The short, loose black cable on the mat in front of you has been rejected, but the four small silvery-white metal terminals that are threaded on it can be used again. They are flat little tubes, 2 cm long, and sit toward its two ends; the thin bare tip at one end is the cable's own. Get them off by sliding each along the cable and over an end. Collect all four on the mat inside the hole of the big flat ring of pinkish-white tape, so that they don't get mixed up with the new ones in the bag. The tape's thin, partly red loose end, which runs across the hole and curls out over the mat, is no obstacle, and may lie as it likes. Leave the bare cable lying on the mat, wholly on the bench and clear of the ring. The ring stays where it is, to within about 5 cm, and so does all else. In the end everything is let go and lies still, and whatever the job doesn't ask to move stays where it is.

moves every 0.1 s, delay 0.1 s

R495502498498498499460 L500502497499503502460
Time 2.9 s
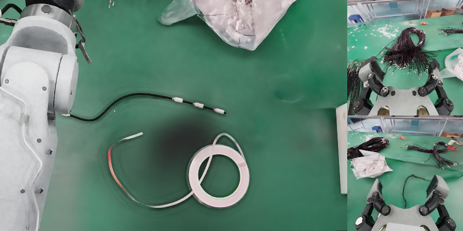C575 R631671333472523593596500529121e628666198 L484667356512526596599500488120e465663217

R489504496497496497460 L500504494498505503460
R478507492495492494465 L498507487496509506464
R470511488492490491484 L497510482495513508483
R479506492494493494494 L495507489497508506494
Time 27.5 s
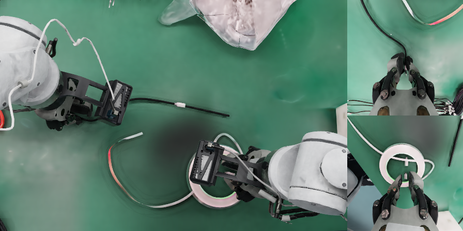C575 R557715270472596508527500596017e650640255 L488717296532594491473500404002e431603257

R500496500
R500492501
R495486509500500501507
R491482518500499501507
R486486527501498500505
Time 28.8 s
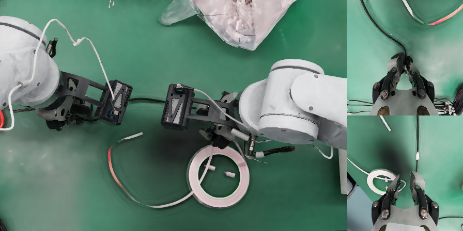C575 R543709293471596506521501598024e636639267 L488717296532594491473500404002e431603257

R493501515500499500500
R495502512
R496501509500499500500
R496500507
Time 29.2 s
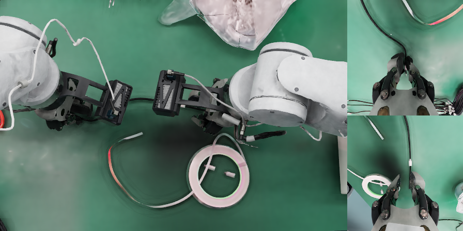C575 R541710298471596505519500598024e632637270 L488717296532594491473500404002e431603257

R495500507
R496501507
R496501507
R496501506
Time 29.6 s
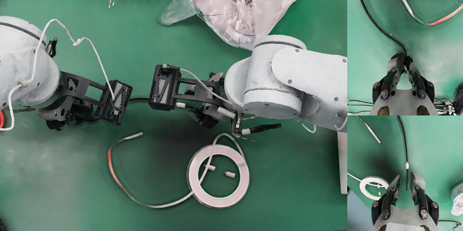C575 R539711301471596505519500598024e630637271 L488717296532594491473500404002e431603257

R497499504
R498499502
hold
hold
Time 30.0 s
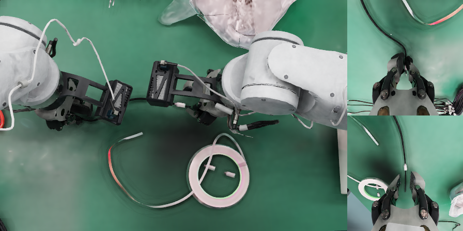C575 R538711302471596505519500598024e629637272 L488717296532594491473500404002e431603257

hold
R496504500500498500500
R493508501
R491513501500498500500
R490516501500497500500
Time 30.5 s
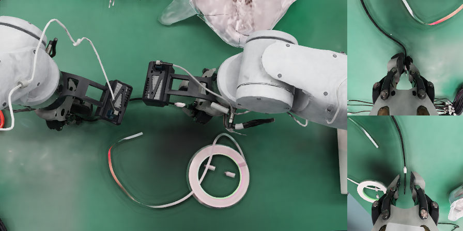C575 R536713303471595505517500599024e627637272 L488717296532594491473500404002e431603257

R494513500
R497508499
R499504499500500499476
R499502499500500499476
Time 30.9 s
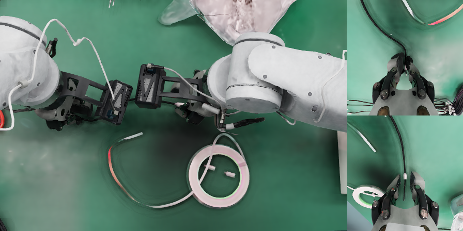C575 R534716303471596504515500599018e624639272 L488717296532594491473500404002e431603257

R500502499500500500488
R501501499500500500494
R501501499500500500494
R502502499500500500494
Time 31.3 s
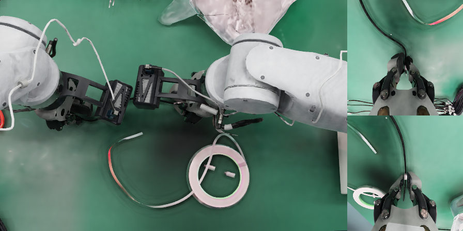C575 R533717303471595504514500599007e623639272 L488717296532594491473500404002e431603257

R505501499
R509500499
R518499499500499499494
R525499498500498499494
R530498499500497500494
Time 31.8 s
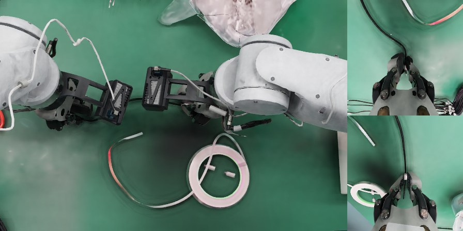C575 R538716302471596504513500599007e628638271 L488717296532594491473500404002e431603257

R531498499500497500494
R533498499500497500494
R531498498500497500494e526498487
R532498499501497500494e524498486
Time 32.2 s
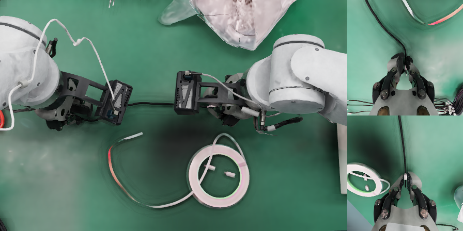C575 R551716302471596502508500600007e638636268 L488717296532594491473500404002e431603257

R527498498
R519498499500499500494
R514496500
R513493500500499501494
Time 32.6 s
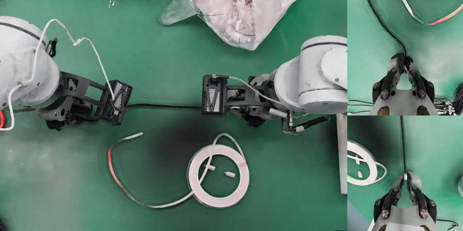C575 R561716301471596501505500600007e646634264 L488717296532594491473500404002e431603257

R512493501
R509494501
R506494500500499500494
R507492501
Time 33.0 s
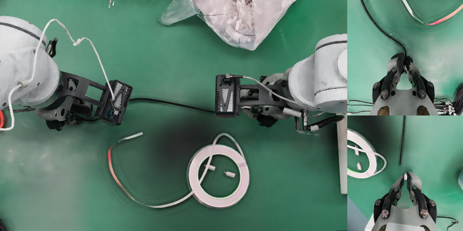C575 R566714301471596501504500600007e649633263 L488717296532594491473500404002e431603257

R509489501
R506492501
R502496501
R500498501
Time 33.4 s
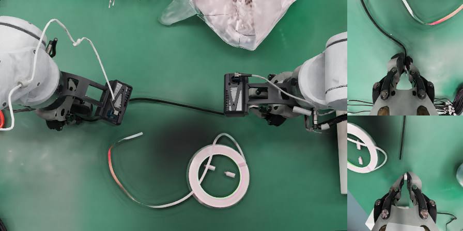C575 R568711301471596501504500600007e652631262 L488717296532594491473500404002e431603257

R500498501
R500498501
R500498501
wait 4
R497498492500502500494
R493496485501503500494
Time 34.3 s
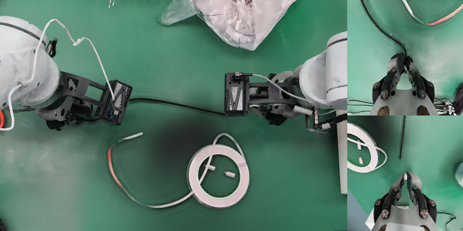C575 R568711301471596501505500600007e652631262 L488717296532594491473500404002e431603257

R488495473500505501494
R487495467500506500494
R487496465499505500494
R486499465499505500494
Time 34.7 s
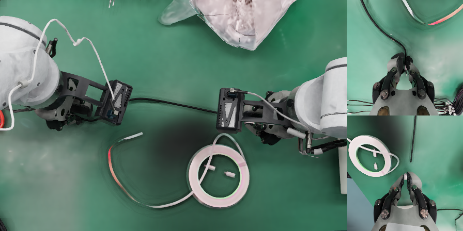C575 R564708291471596505513499599007e653632259 L488717296532594491473500404002e431603257

R487502465500506500494
R485503462499506501494
R489502473499503501494
R490504477499502500494
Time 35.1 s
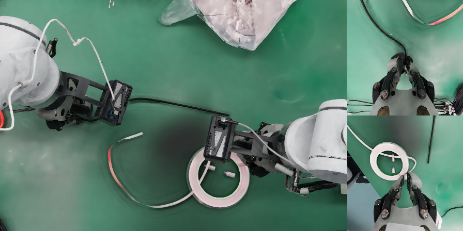C575 R560708278472596507522499597007e653636257 L488717296532594491473500404002e431603257

R491506479500503500494
R489506476499502501494
R492505481
R494503487499501500494
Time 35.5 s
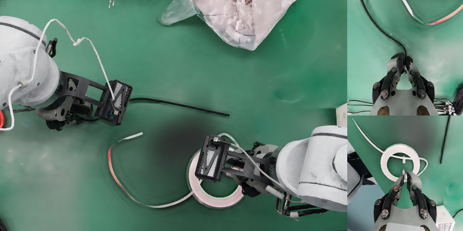C575 R557710271472596509527499596007e652639256 L488717296532594491473500404002e431603257

R496506491
R496508494
R497509494
R498508495
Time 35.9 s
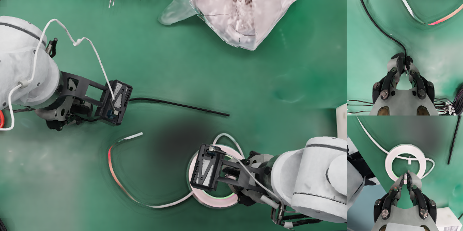C575 R556712268472596508528500596007e651640255 L488717296532594491473500404002e431603257

R498507495
R498507497
R498507498
R499505499
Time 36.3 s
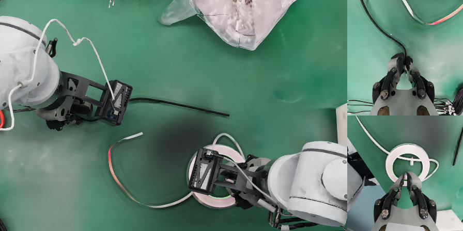C575 R556714267472596508528500596007e650641255 L488717296532594491473500404002e431603257

R499503499
R499502499
R499501498
R499501498
R499501499
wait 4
R499500500500500500514 L500500500500500500522
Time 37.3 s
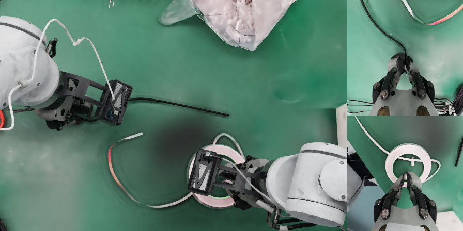C575 R556715266472596508527500596007e650642255 L488717296532594491473500404002e431603257

R500500500500500500511 L500500500500500500522
R500500500500500500508 L500500500500500500516
hold
hold
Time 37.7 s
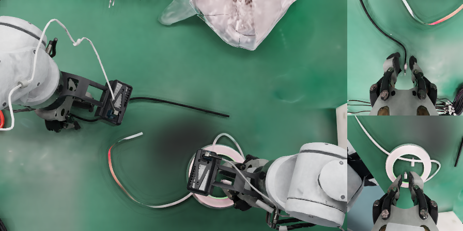C575 R555715266472596508527500596017e650642255 L488717296532594491473500404022e431603257

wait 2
R500495501 L499498500
R500490501 L498496500
R499483514501500500507 L495492502
R499480526501500500507 L492490503
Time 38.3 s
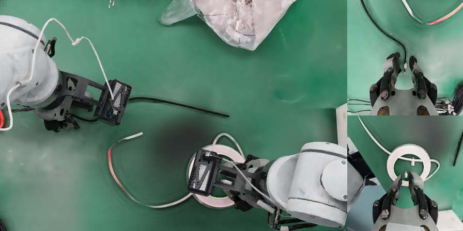C575 R555713267472596507527500596018e650641255 L487716296532594491473500404023e430602256

R498486536501499501505 L490491504
R497493539 L490493504500500501500e500489501
R498496540501500500500 L489495504e501489502
R498497525 L493497504
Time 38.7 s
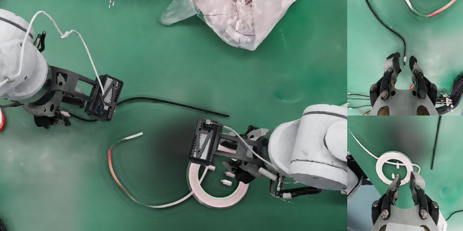C575 R554709280472596507526500597024e648638259 L483713297531595491473500404023e429599255

R498499522 L493498503501500502500
R497501522500498500500 L492498502
R498500525 L492497502
R498500521 L493498502e502492503
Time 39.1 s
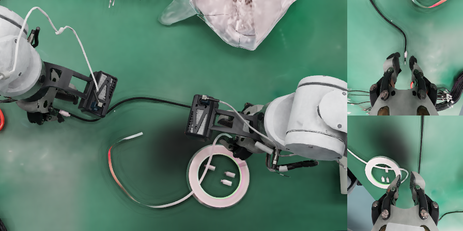C575 R554709289472596507524500597024e646638262 L480712299530595492473500404023e429597255

R498500516 L494498502e503491504
R498499511 L496498501
R498499509 L497499501
R498500509 L498499501
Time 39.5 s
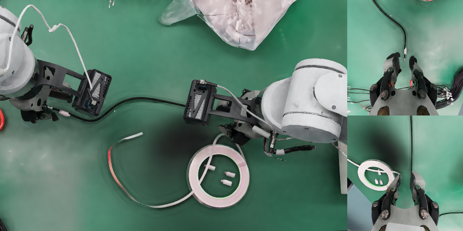C575 R553710294472596507524500597024e644637264 L478711299529595492473500404023e430595256

R498500509e497495506 L497499501500500501500
R498500509e497494506 L497499501e504493504
R499500509 L497499501e504492505
R499500507500499500500 L498499501
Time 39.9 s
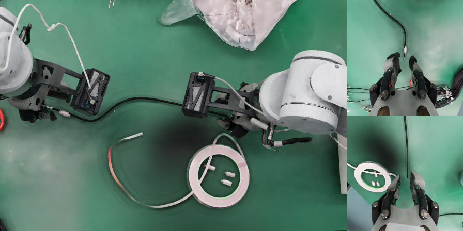C575 R553711297472596507524500597024e642636266 L477711299529595492473500404023e430594257

R499499504
R499499502
hold
R499499500
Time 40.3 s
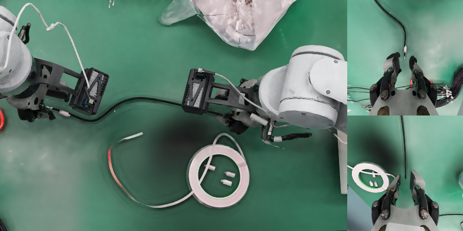C575 R553711299472596507524500597024e642636266 L477711299529595492473500404023e431593257

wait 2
R497504501 L502505499
R494508501500501500500 L504509497
R496507500 L503508496
R497507499500501500495 L502507497
R497508501500501500495 L503508498
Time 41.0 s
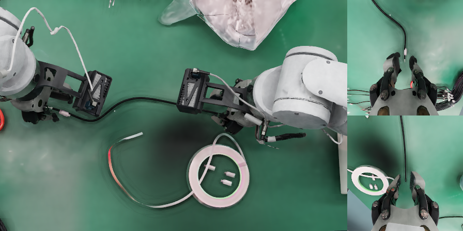C575 R551712299472596508524500597023e640637267 L478713299529595492473500404023e431594258

R497508500 L503508497
R497507500 L503507497e505500506
R497507500 L503506498e506499506
R498507500 L502506498
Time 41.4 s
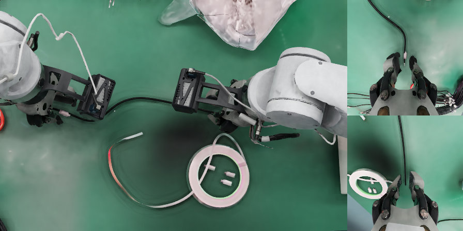C575 R549715300471596508525500597020e638638267 L480716298529595492473500404023e433595260

R498506500 L501505499
R499504499 L501503498
R500502499 L500502498
L500501498
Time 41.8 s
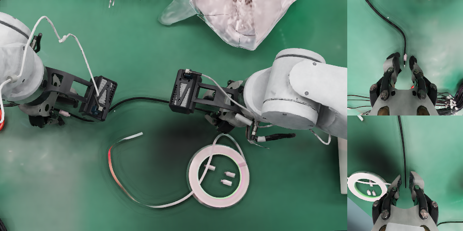C575 R549717300472596508525500597020e637638267 L481717298529595492473500404023e434596261

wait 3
R500501499500500500491 L500501499500500501492
R500502500500500500491 L500501499500500501492
R499504500500500500484 L501501499500500500479
R499503500500500500488 L500501500500500500483
L500501500500500500493
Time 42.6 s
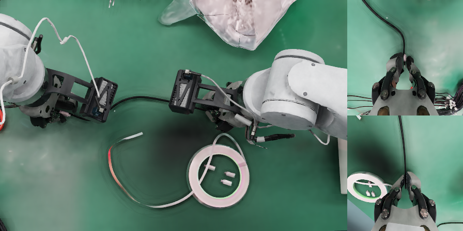C575 R548717300472596508525500597003e637639267 L481717298528596492473500404007e434596261

L500500500500500500493
L500500500500500500493
hold
hold
hold
hold
R501500499
R500500500
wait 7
R500499500 L497499500
R500498500 L495498501
R500498500 L486497503500497500493
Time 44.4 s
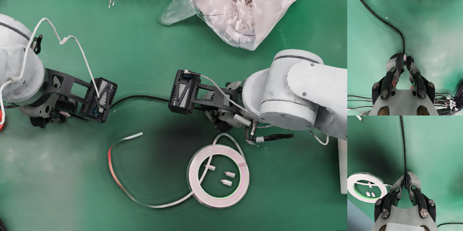C575 R548717300471596508525500597003e637639267 L480717298528596492473500404007e434596261

R500497500 L479496505500495500493
R500497501 L474496506500493501493
R501498502 L474496506501493501493
R501498503 L480497505501496501493
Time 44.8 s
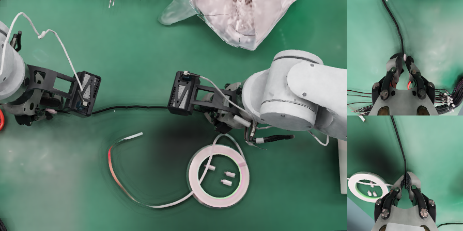C575 R548717299471596507525500597003e637639267 L473716299530595493479500402007e431595258

R501498503 L484496504500498501493
R501498502 L486494504500498500493
R500499502 L488493504
L490494503500498500493
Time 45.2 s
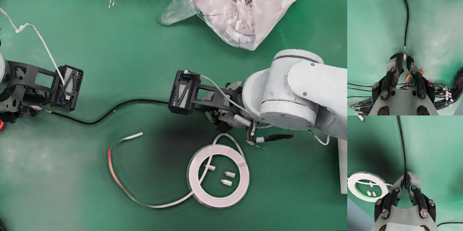C575 R548717299472596507525500597003e637639267 L467715300529595495483500402007e429594255

L492494503
L495496502
L496496502e501493501
L495494502e501491501
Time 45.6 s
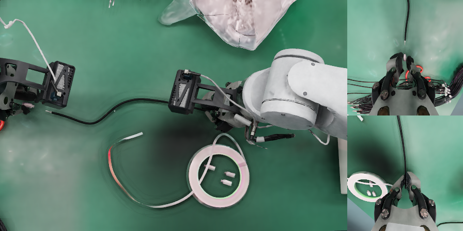C575 R548717300472596508525500597003e637639267 L465713300529595495484499401007e428593254

L495493503
L496495502
L498497501
L499498501
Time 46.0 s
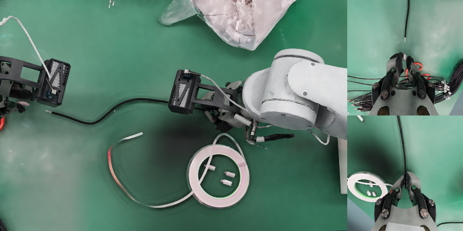C575 R548717300472596508525500597003e637639267 L463711300529595495484500401007e428591254

hold
hold
R500500500500500500523 L507498497
R500500500500500500523 L515497494
R500499500500500500516 L526496490500501500493
